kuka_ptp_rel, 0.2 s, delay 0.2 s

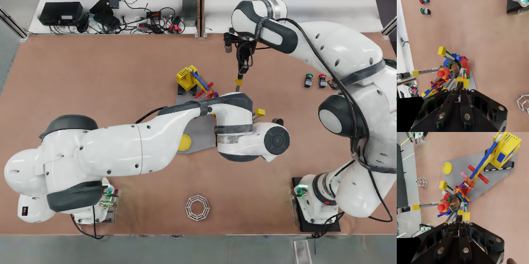R joints 49 26 -24 -86 23 90 -67, 477 -168 268, -40 4 -92, 92 -1 -40, 0. L joints -92 30 13 -84 17 116 4, 199 -159 267, 39 0 -92, -92 3 -39, 0. Camera -83 20 1058, 34 0 -94, 0 -100 0

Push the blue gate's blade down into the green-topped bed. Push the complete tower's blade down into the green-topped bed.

R: PTP_REL {A1 0.02, A2 -0.03, A3 0.02, A4 -0.05, A5 0.01, A6 0.04, A7 0.03}
L: PTP_REL {A1 0.01, A2 -0.02, A3 -0.03, A4 0.03, A5 0.02, A6 -0.05, A7 -0.01}
L: GRIP(0.0)
